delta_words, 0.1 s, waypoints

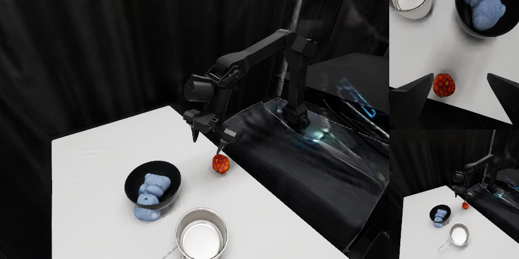R 29 390 472, -23 96 -18, -80 -8 59, 86. Camera 523, -1 57 82, 100 2 0

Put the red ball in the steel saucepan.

R right 58 down 19 away 22 tipaway 5 cw 3 tipright 4
